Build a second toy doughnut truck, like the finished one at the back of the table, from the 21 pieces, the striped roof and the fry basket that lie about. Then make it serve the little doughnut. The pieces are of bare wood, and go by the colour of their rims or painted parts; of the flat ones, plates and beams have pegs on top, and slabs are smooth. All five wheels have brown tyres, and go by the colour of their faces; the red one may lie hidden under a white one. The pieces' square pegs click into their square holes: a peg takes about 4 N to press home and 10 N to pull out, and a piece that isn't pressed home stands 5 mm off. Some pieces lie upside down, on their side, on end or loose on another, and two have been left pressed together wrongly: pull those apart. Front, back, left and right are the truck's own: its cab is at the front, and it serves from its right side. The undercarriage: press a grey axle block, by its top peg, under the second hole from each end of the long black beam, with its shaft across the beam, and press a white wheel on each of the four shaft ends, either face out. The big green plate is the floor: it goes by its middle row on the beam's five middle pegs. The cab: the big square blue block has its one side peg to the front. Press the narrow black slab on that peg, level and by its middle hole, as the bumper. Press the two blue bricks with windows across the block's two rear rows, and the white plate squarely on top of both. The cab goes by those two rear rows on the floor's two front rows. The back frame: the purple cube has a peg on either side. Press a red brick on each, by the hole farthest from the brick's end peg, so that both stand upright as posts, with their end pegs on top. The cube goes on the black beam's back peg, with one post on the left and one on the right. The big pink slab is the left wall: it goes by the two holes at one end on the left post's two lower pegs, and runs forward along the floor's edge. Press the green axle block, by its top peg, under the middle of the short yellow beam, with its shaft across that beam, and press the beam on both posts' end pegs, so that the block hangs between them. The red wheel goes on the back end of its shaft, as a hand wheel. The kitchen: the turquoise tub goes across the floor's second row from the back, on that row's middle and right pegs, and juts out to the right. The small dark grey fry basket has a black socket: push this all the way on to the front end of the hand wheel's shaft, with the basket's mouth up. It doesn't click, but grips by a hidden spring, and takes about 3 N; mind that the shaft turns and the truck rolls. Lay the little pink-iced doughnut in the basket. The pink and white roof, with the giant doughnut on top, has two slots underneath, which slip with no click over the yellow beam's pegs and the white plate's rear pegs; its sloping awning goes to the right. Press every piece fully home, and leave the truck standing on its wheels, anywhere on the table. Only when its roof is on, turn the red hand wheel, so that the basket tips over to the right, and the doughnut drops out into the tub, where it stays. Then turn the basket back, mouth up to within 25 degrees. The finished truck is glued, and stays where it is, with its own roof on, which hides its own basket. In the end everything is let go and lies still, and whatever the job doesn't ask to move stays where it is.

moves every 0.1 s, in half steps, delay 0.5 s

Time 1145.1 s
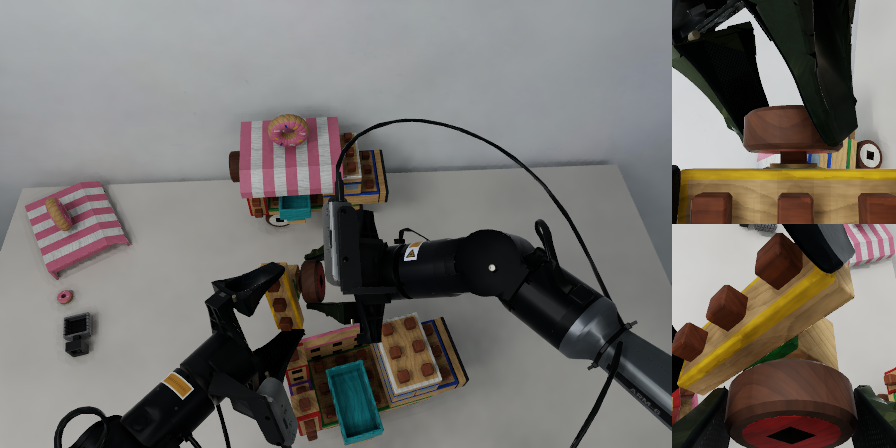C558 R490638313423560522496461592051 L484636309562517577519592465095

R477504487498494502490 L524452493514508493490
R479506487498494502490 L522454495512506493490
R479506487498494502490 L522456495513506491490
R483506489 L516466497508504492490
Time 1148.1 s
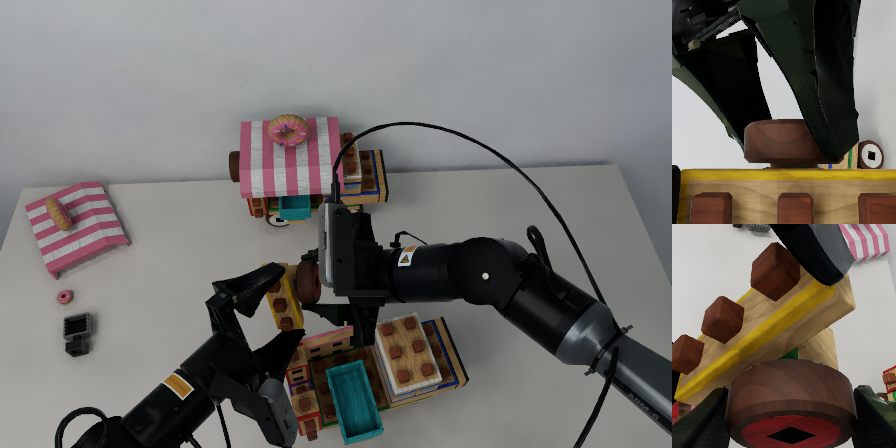C558 R489638313424560524497460592052 L484636309562517577519592465095

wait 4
R506494498
R512490499
R522482495
R528478494
R532478494
R530480496
R524486497
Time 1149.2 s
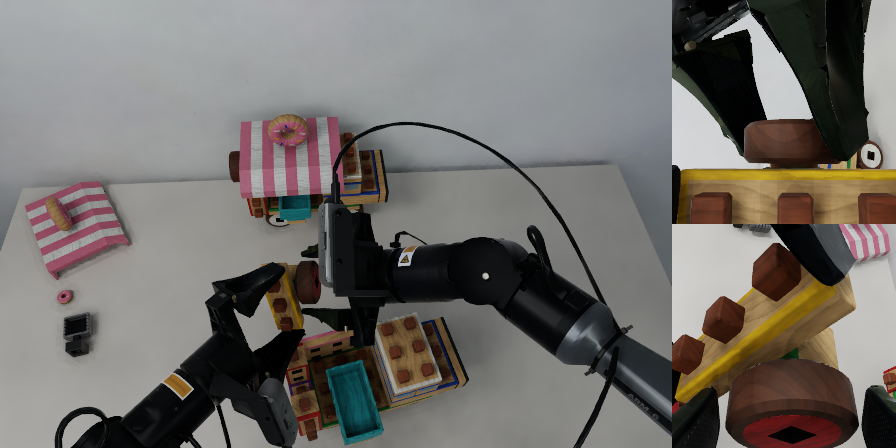C558 R489638312424560523497461592061 L484636309562517577519592465095

R520492497
R527498513502510498500
R539504528502518496500
R556510545504530492495
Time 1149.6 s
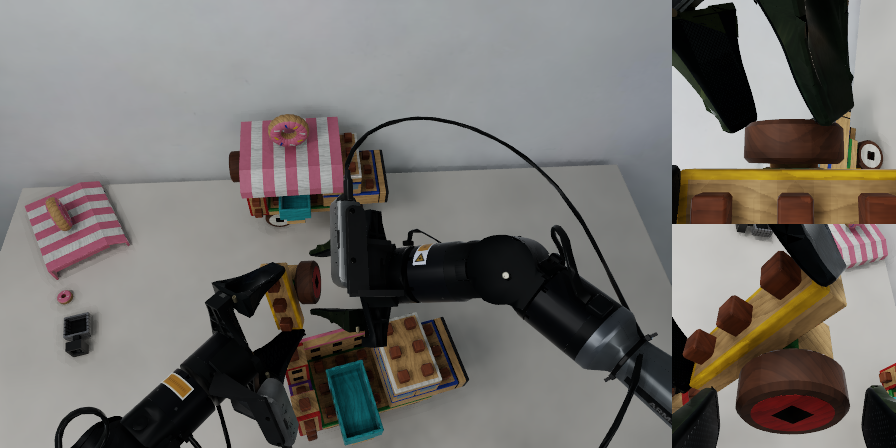C558 R493634311423559523497460592061 L484636309562517577519592465095

R569512558506540492495
R561508553508534494500
R565504554510536497500 L500498504496498496490
R571502556510538497500 L498496508492494494490
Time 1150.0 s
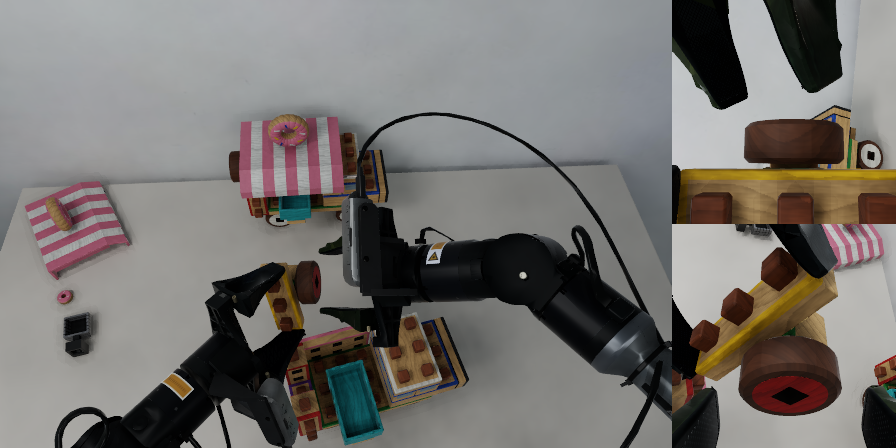C558 R497633312425560526500460592060 L484636309562517577519592465095

R563500549510534499500 L497496510490494491490
R569496550512536499492 L495484516487492483490
R575494550514538499492 L495472522485490475490
R568492544514534499500 L497472522487490477490
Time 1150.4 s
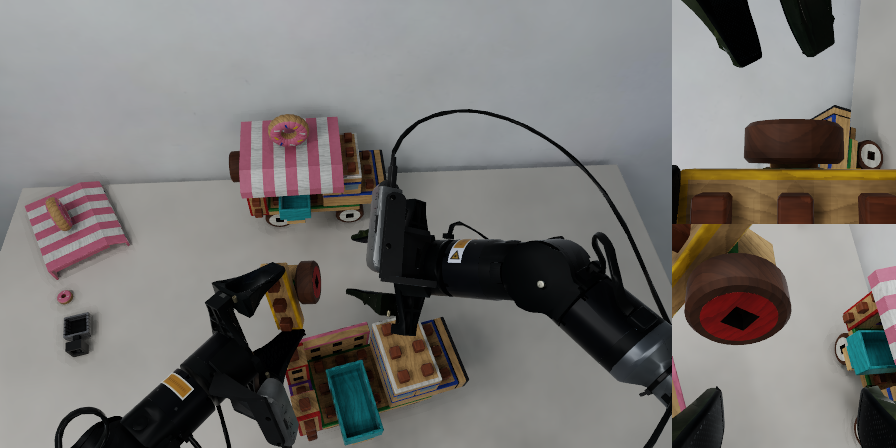C558 R505635318432562539512457589057 L484636309562517577519592465095

R574488544516534501500 L495472524485488475490
R580486542518536501500 L493476526481486473490
R570486536516532503500 L493480526481488475490
R574482532518532503500 L493480526481488473490
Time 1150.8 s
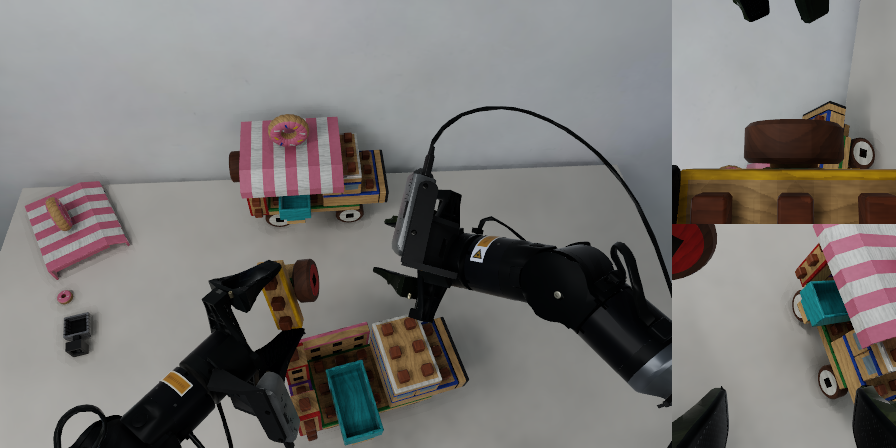C558 R515635325442561554528453584050 L483635310560518578527587460095

R582480530520534503500 L493480526480488471490
R577482526518530503500 L495480522481490475490
R581482520518532503500 L495484522479490475490
R587484515518532503500 L497488520477490475490
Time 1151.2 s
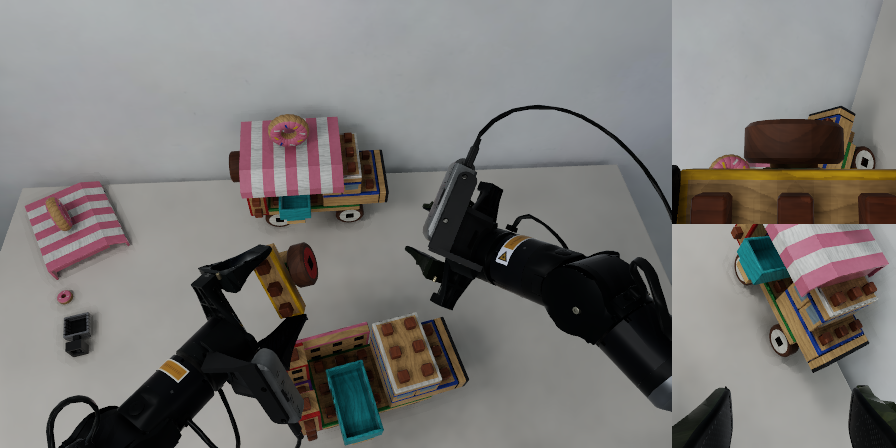C558 R526634331453557567541447574050 L482631313557516581541579455095

R583484512518530503500 L497492520479490475490
R586480507522530503500 L502512508473494485490
R586476501524530505500 L506532498466500492490
R572476500522524505500 L508536494468502496490
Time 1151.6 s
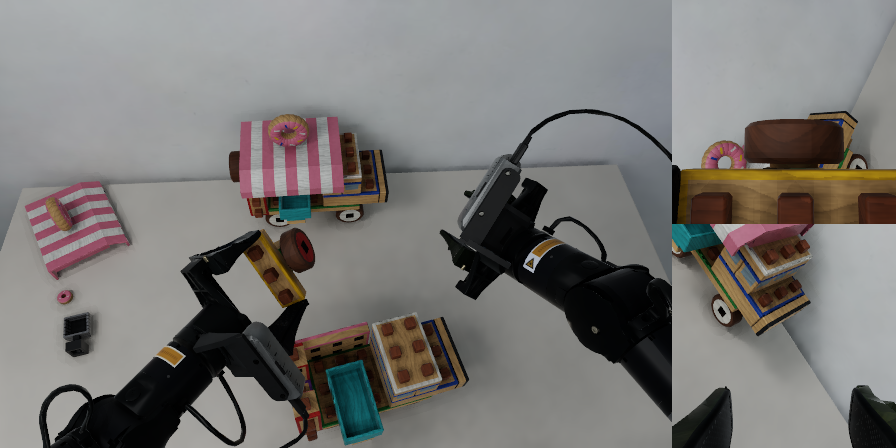C558 R537632334464551578553442562050 L481628316555517582553569450095

R538454504532512510500 L511548485466506502490
R510432509539500512500 L513558477462508506490
R486414505547490517500 L514560469456508506490
R474406503549484515500 L512558465452506503490
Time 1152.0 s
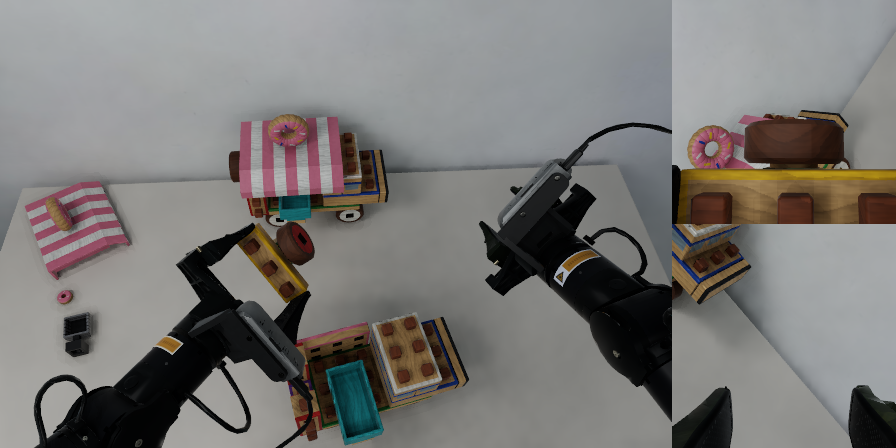C558 R553630335480542588564438544050 L481630316554525580561554442095

R472410491547482517500 L509528478456498492490
R475416483543482514500 L508502494463490480490
R501464474524490509500 L510476509470482470490
R524508471506500504500 L511464515470480464490
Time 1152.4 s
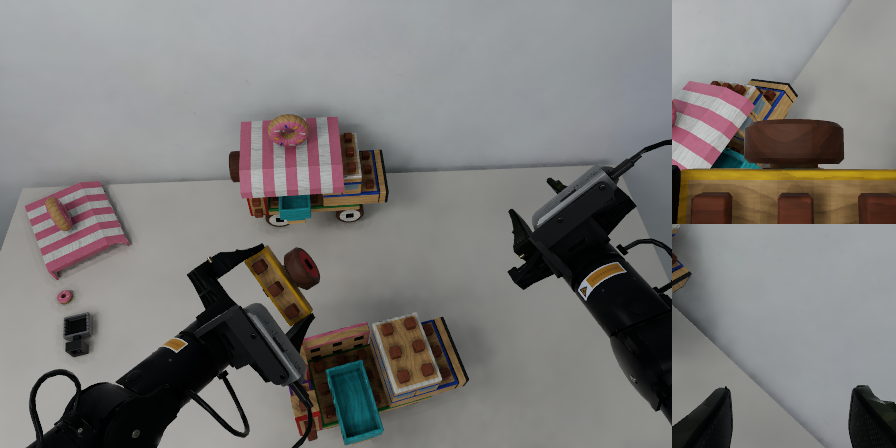C558 R555623336480526594569435533050 L483638312557540572558543430095

R529530474 L511460517470480462490
R523530477496504502500 L511460517472480462490
R499518484500494500500 L513462513470482462490
R479510489504486496500 L513464511468484464490
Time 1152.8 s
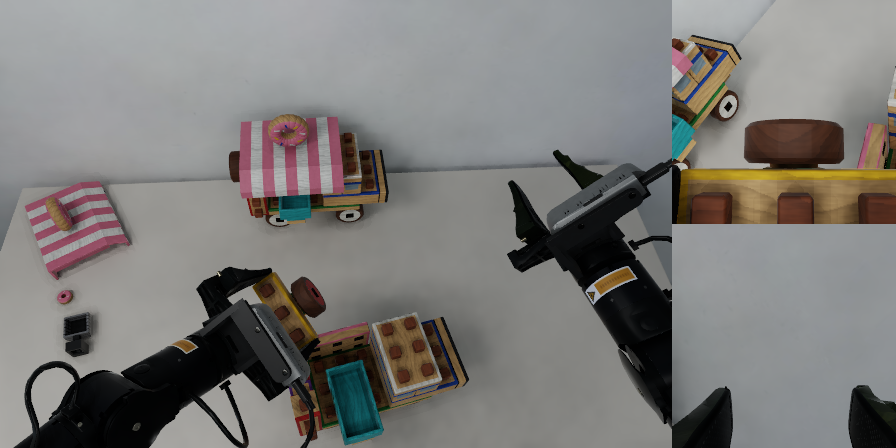C558 R552610335471503596572434523050 L484641309559550564561524425095

R450510489508474492500 L514470505466486466490
R433516486511466489500 L514476503464486466490
R421524480509460488500 L514484501462488468490
R415532473509454484500 L516490499460488470490
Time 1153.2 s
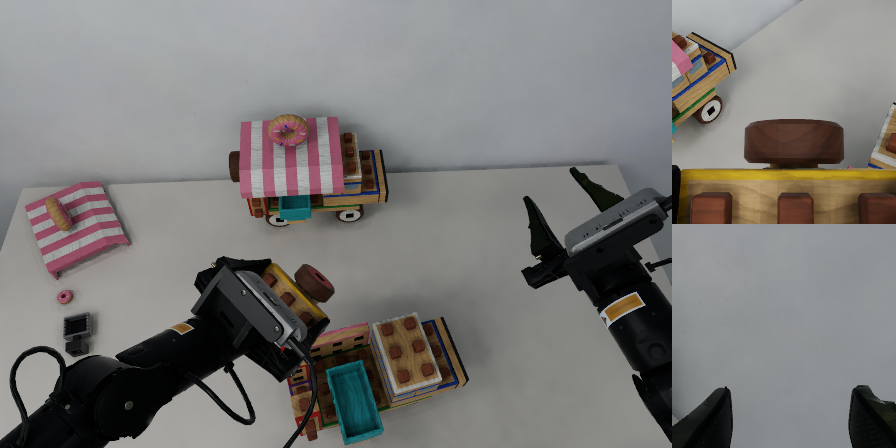C558 R556615331474505596573436523050 L486634311562547563572499430095

R412538465505452486500 L516498497460490470490
R412542459503450488500 L514504497459490472490
R439530471500466494500 L510504499471492480490
R442532465498466496500 L510506501471492482490
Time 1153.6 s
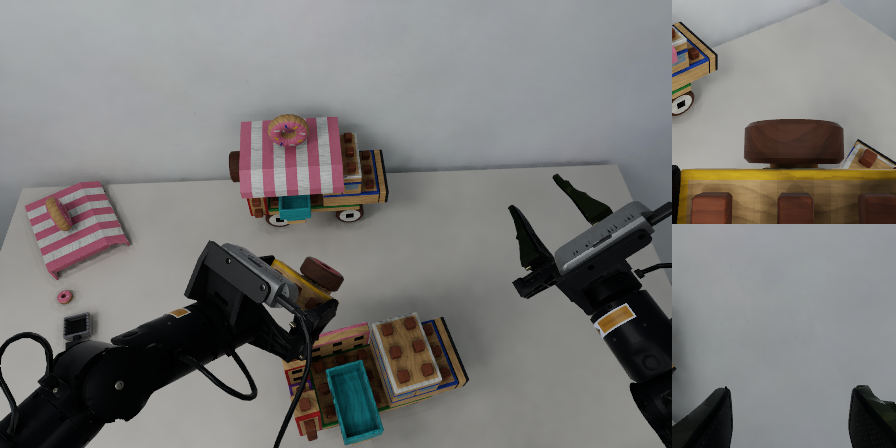C558 R549616329461501592566431529050 L488630311566547559574473439095

R440536457498462494500 L510510501467490480490
R452532463498468496500 L508508502473492485490
R448536455496466496500 L508512500471492484490
R447540447494462498500 L508514498467492482490
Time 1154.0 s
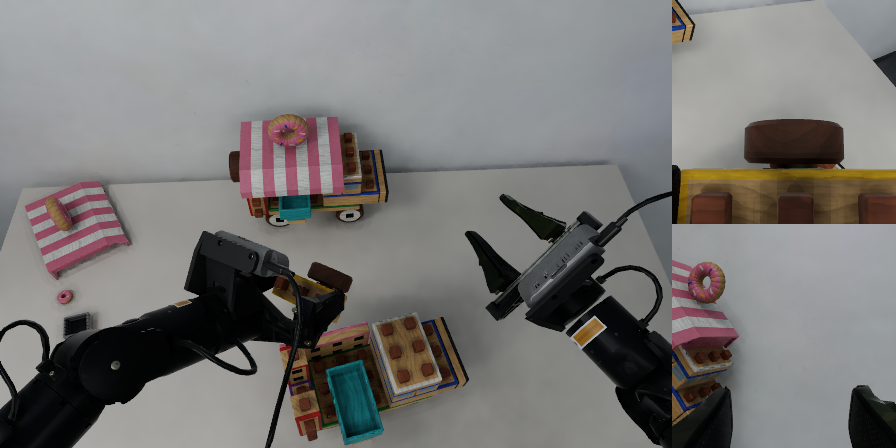C558 R537621324440503580552425541050 L491630309569549553572451450095

R456534456494468498500 L508510500473494485490
R457534448492466498500 L508510498471492484490
R455538440490462497500 L510512499467490482490
R463532450490468499500 L508510500473492487490
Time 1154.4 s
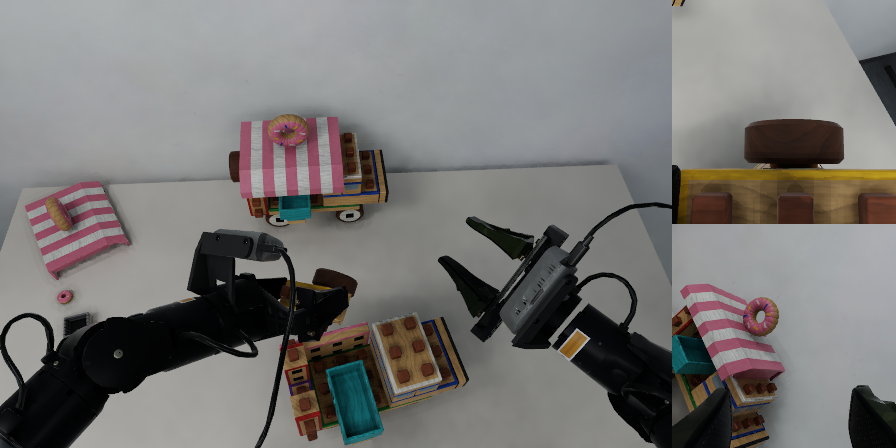C558 R529626318427505568541423549050 L492632309571550549569438463095

R465532448490468499500 L508510500471492484490
R469530448490470499500 L508510498471492484490
R473528450490472501500 L508508498473494485490
R472524460490478501500 L510510499467492482490
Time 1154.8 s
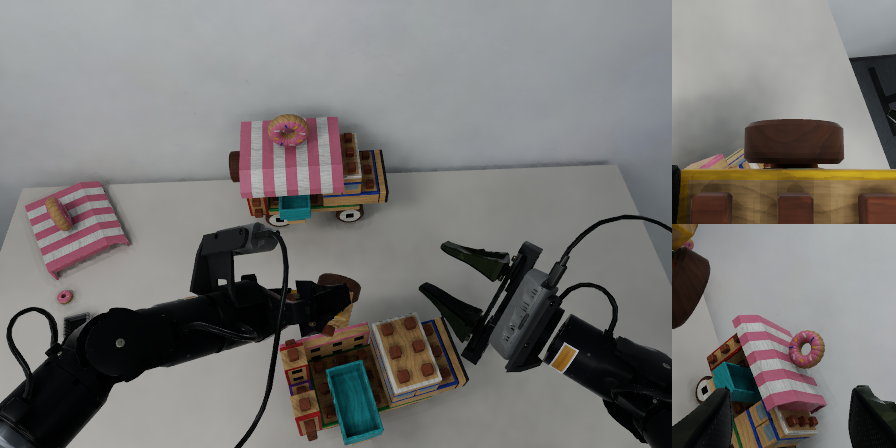C558 R522630310416507554530424557050 L493634308573552544565427478095

R470520470492482502500 L510512497465492482490
R477516481494488502500 L508510496471492486490
R482514491496492500500 L508508496469492484490
R484510499 L510510497465492482490
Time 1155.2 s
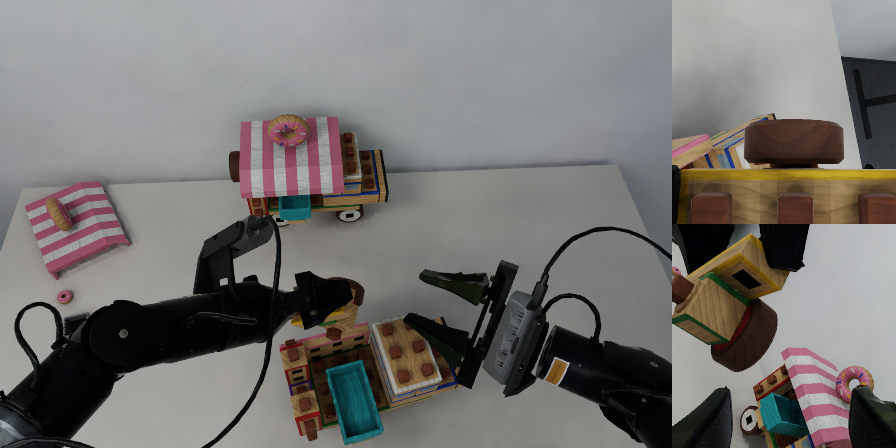C558 R518633304410509542522425562050 L494635308575552541560421490095

R488508501 L510510497457490478490
R494506504 L512510497455490476490
R498504506 L512508497455490476490
R500504506 L512506495455490476490
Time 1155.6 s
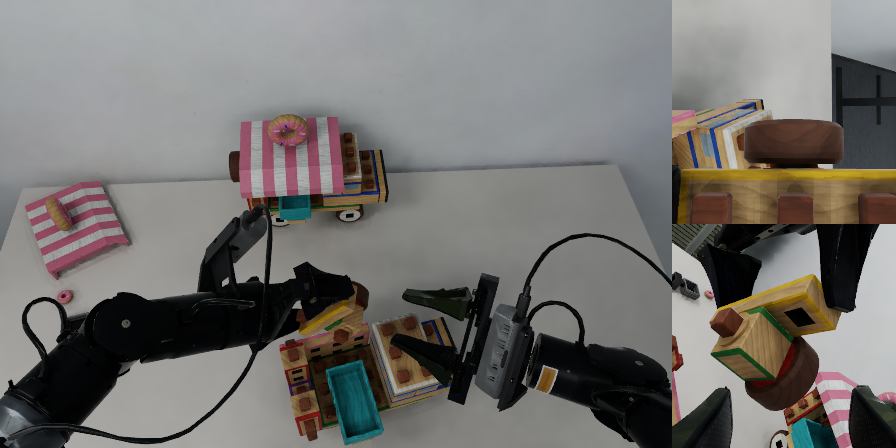C558 R515635300407510535517427566050 L495637307577551537554416505095

R500504506 L510504495455490476490
R500502504 L510504495455490476490
R500502504 L510504497455490478490
R500502504 L510504497455490478490
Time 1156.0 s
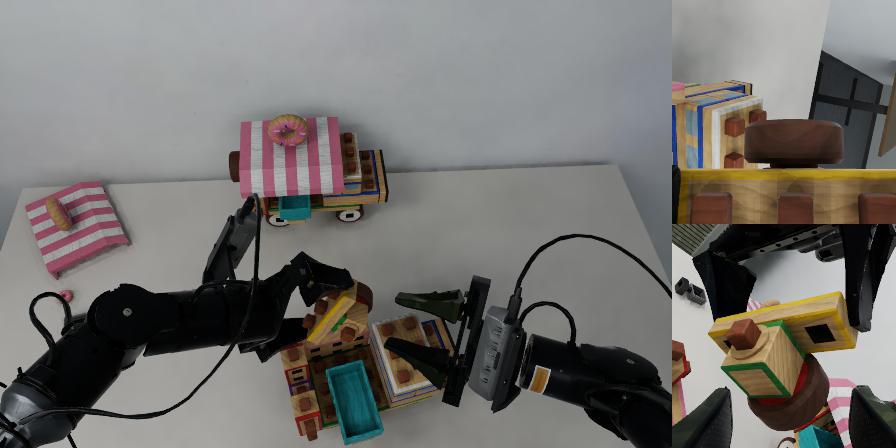C558 R513635300407510534516427566050 L496638307581549532542413527095

R500502504 L508502498461492480490
R500502504 L506500498467494482490
R500502504 L504500498473496485490
R500502504 L504502496479498489490
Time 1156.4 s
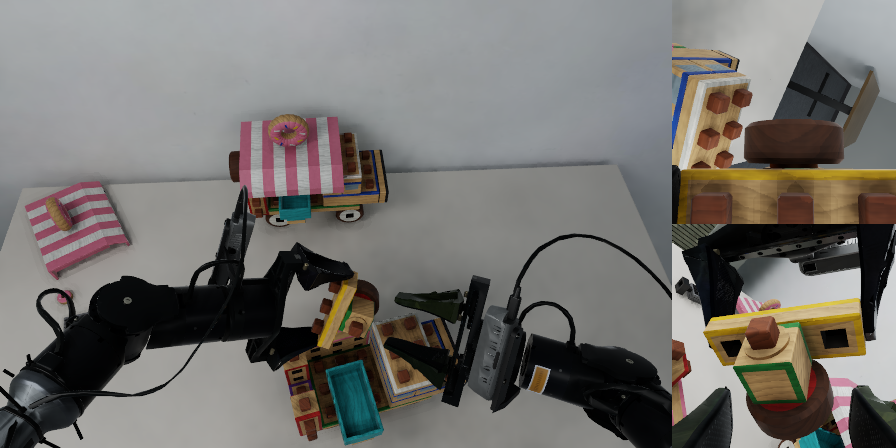C558 R513636300407510534516427567050 L498637307585545528528417549095

L504504496484500491490
L502504496490502495490
L502504496492502498490
L500504496494502498490
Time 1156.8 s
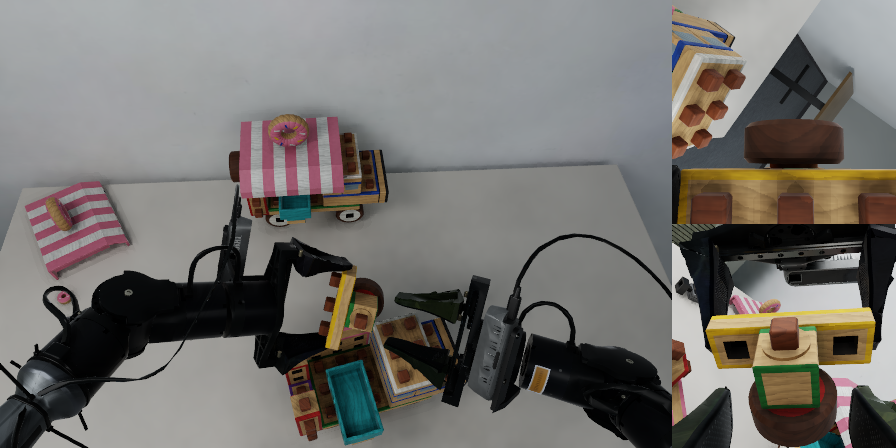C558 R513636300407510534516427567050 L499637307587542525518425563095

L502504496494502498490
L502504496
L500504496
L502504496
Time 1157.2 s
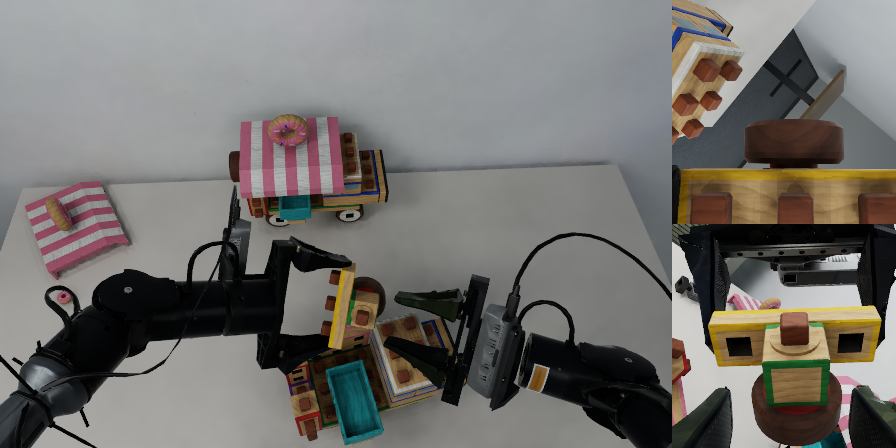C558 R513636301407511534516428567050 L499637307588541524515427567095

L502504496
L502504496
L502504496
L502504496
L500504496
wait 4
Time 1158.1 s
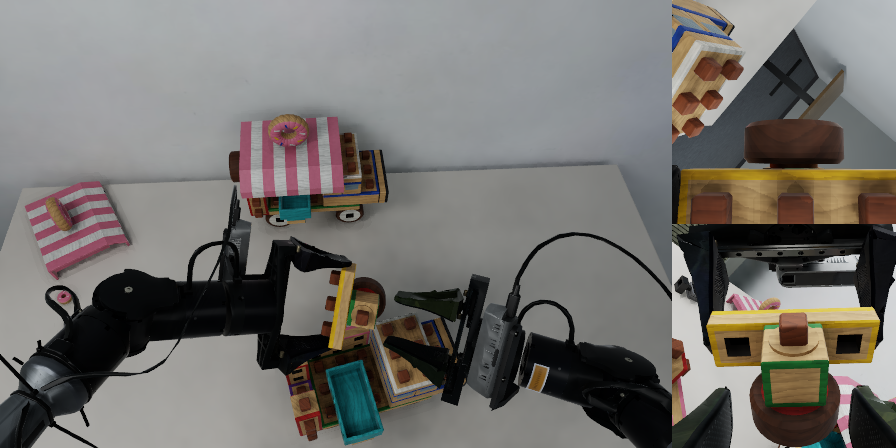C558 R513636301407511534516428567050 L499637307588541523515428568095

R496500502
R492500506
R481502509
R477502513
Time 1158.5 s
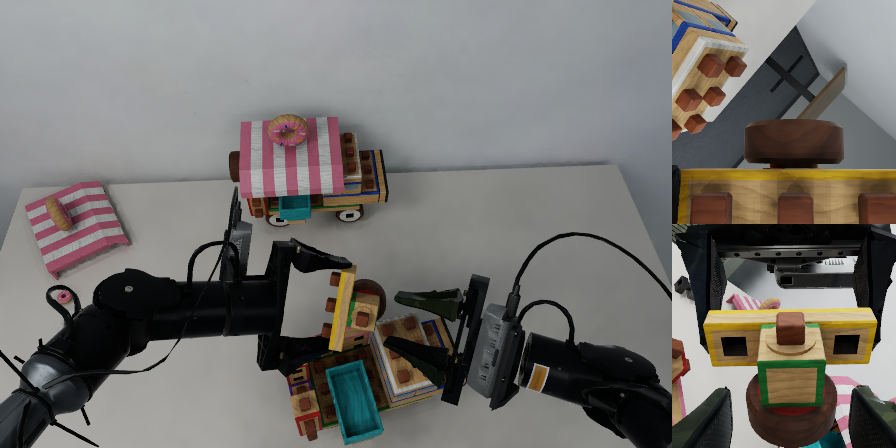C558 R513636301407511534516428567050 L499637307589541523515429568095

R481502511
R483500511
R484500507
R484502507
R490502505
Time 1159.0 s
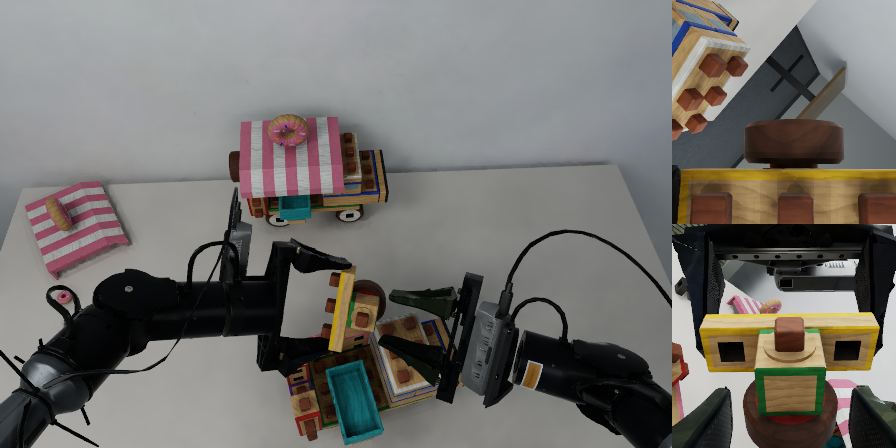C558 R510636302407511534516428567050 L499637307589541522515429568095

R490502505
R488500505
R490500503
R492500504
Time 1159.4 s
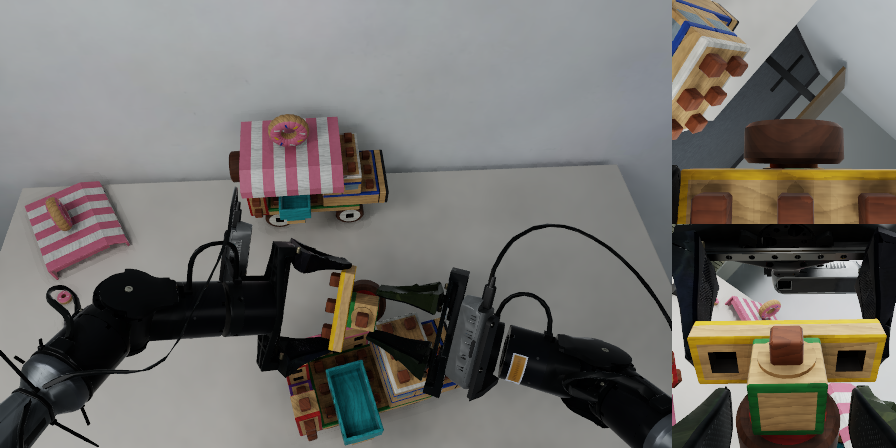C558 R508636303407511534516428567050 L499637307589541522515429568095

R494500504
R496500504
hold
R498500500500500502460
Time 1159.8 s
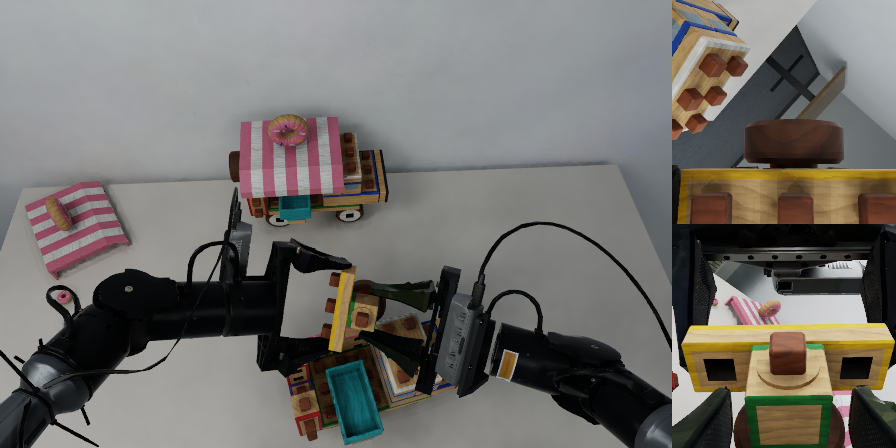C558 R506637304407511534516428567050 L499637307589541522515429568095

R500498500500500502460
R500498498500500502465
R500498500500500502470
R500498498500500502470
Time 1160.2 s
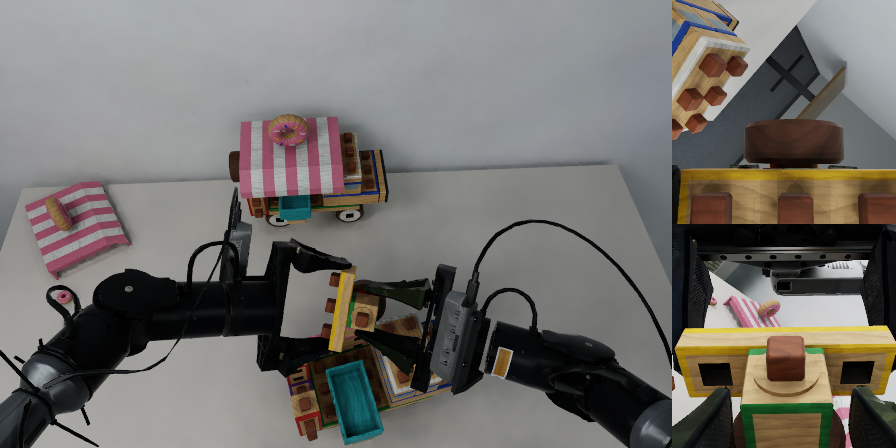C558 R505637304407511534516428567042 L499637307589541522515429568095

R500498498500500502470
hold
hold
hold
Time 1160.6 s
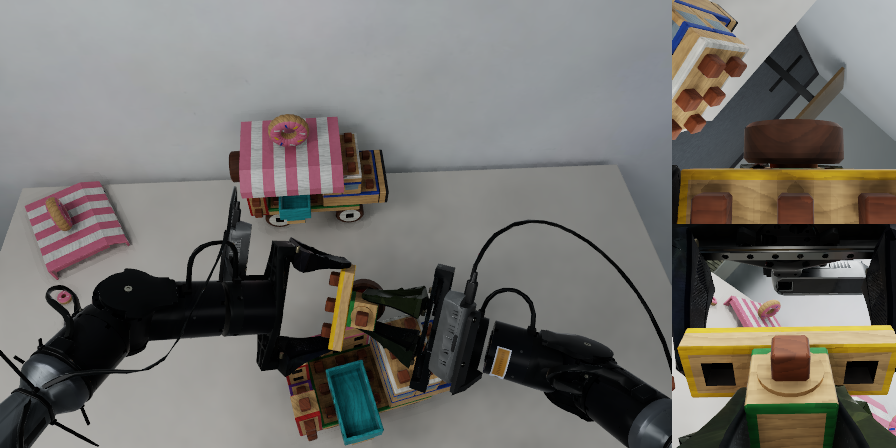C558 R505637304407511534516427567031 L499637307589540523515429569095

hold
L500500500500500500514
L500500500500500500505
hold
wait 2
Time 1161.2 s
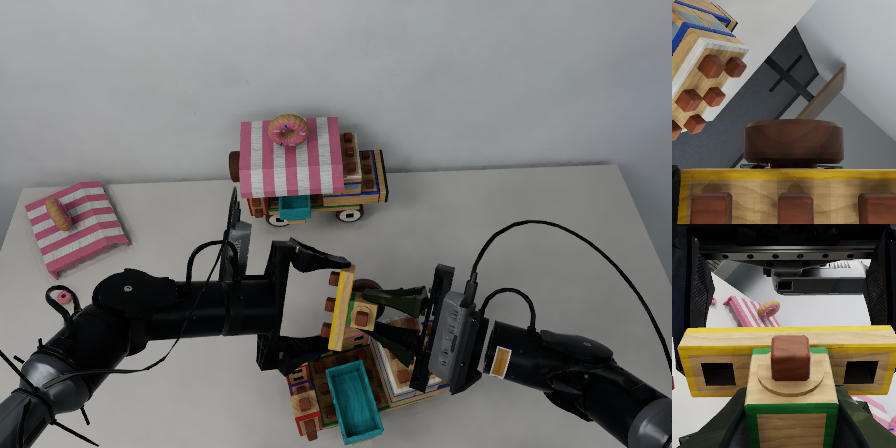C558 R505637304407511534516427567031 L499637307589540523515429568095

hold
hold
hold
hold
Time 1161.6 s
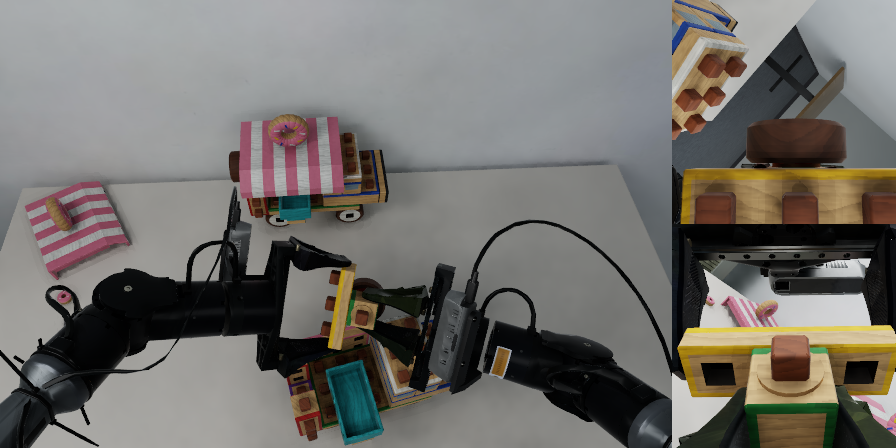C558 R505637304407510535517428567031 L499637307589540523515429569099

hold
L494498498
L486498497
L476492493
L466486490
L465484488
L469484488
L476488491
L482492491
L480492491506500504500
L476490491512500509500
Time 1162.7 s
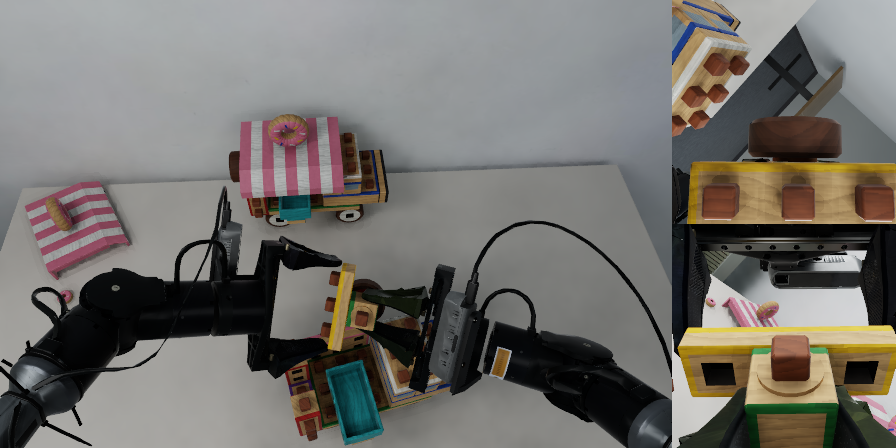C558 R505637304407510534517428567031 L495636306589540522514429569099

L465486488521500515500
L455484486527498519500
L451484485531498522500
L451486485531498524500
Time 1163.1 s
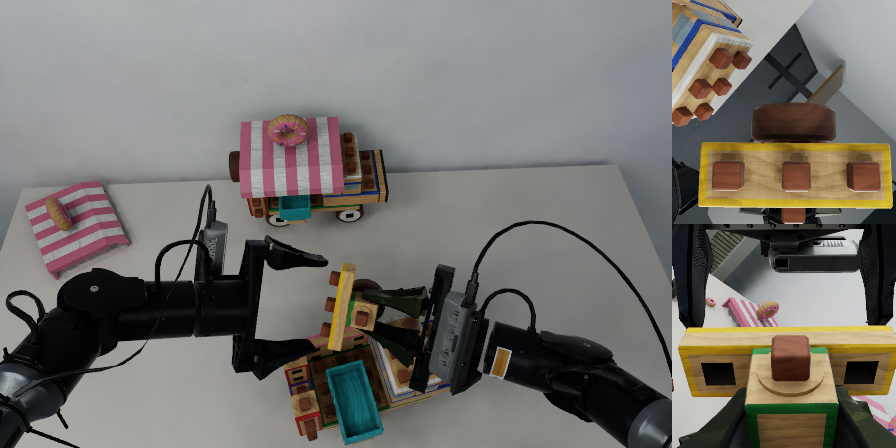C558 R505637304407510534517428567031 L492634305589540523515429569099

L457490486527498521500
L463492488523498519500
R495500488508496498490 L470496490517498515500
R489502475514492499490 L476496493515498513500
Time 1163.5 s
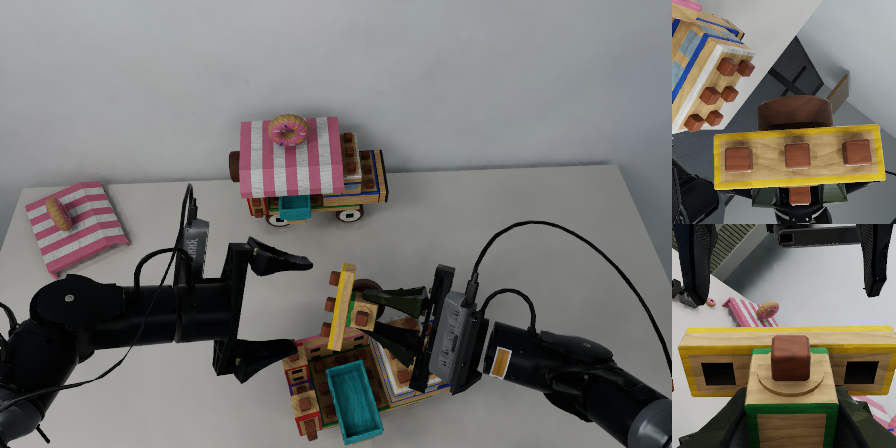C558 R505637304407510534517428567031 L485632304585545529521422559099

R480504453526486497490 L474510507511498517493
R475502437532480498490 L469522520509498521493
R477500435536480500490 L456536536509500526481
R481498439534482502490 L447544549508500532484
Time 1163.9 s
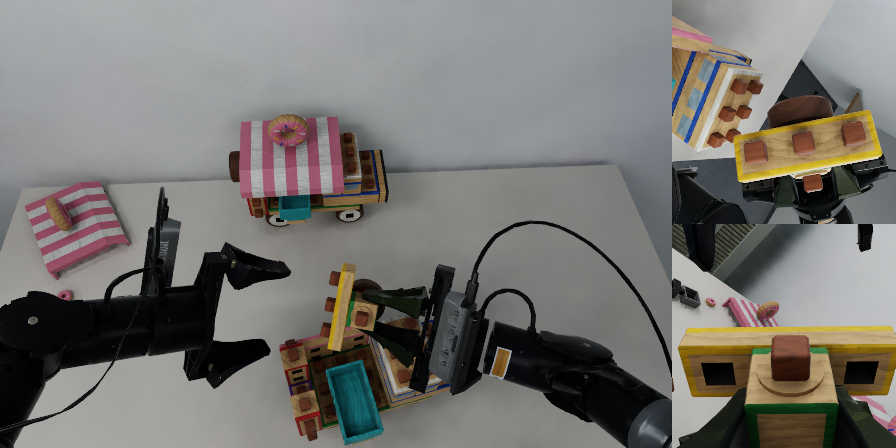C558 R505637304407510534516427567031 L480631302581548534527419552099

R485498447530486502490 L447544551508502532492
R489496451526488503490 L441546549506502532482
R490498455526490503490 L435546547506502534483
R492498456526490503490 L433546547506504534491
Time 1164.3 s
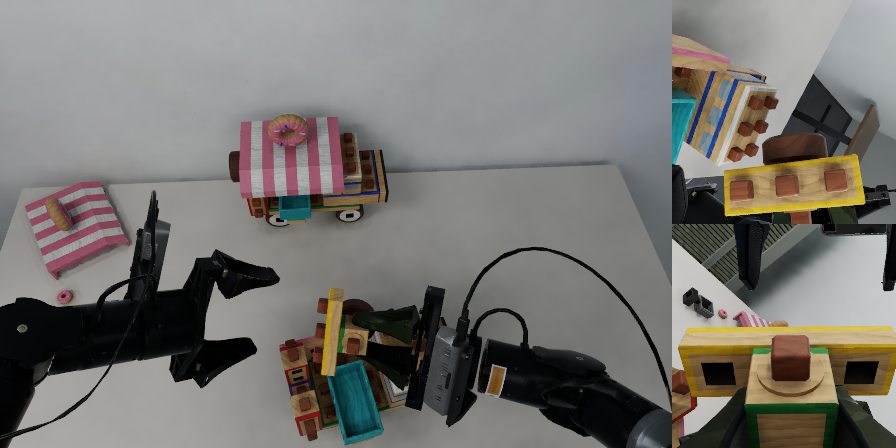C558 R501639295404508525508417555031 L476634304576554536533420550085

R494498462522492503490 L430548544504506534500
R496498466520492503490 L428548542504506534500
R498498470516494503490 L426548540502506534500
R499496476514496503490 L424546536502508534500
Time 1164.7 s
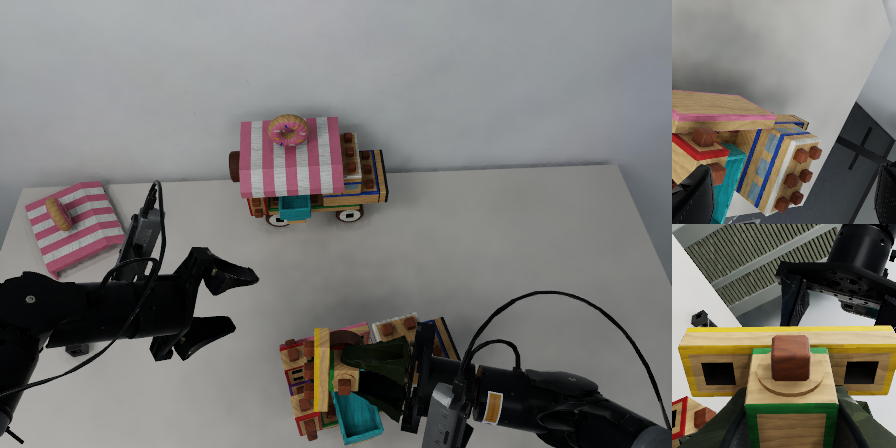C558 R499639286402504518503409541031 L467642311566565536546426548061

R499496482510496503490 L420546536500508534500
R499496486508498502490 L418544534500508532500
R498496492 L416544530498508532500
R500498496 L417544526498510532500
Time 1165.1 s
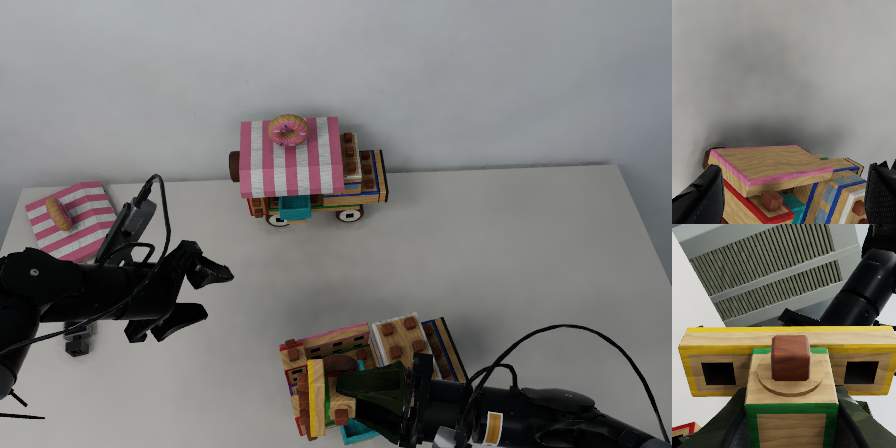C558 R498640280401502513502405530031 L457651317555576534560435547061

L415542523498510532500
L413542521496512530500
L411540519494512530500
L411540517495512528500
